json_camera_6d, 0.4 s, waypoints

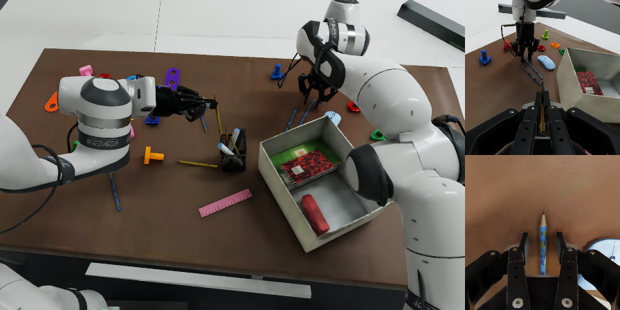R 277 -182 1071, -8 66 75, 86 42 -28, 38. L -54 -132 800, 87 -3 49, 38 68 -63, 6. Camera 847, -2 -51 -86
{"right": {"position": [0.277, -0.182, 1.071], "rotation": [0.498, -0.626, 0.600, 0.864, 0.419, -0.280], "gripper": 0.038}, "left": {"position": [-0.054, -0.132, 0.800], "rotation": [0.315, -0.736, -0.600, 0.382, 0.676, -0.629], "gripper": 0.006}}

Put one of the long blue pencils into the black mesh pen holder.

{"right": {"position": [0.276, -0.180, 1.074], "rotation": [0.497, -0.625, 0.602, 0.864, 0.420, -0.278], "gripper": 0.000}, "left": {"position": [-0.035, -0.107, 0.790], "rotation": [0.350, -0.678, -0.647, 0.483, 0.722, -0.496], "gripper": 0.000}}
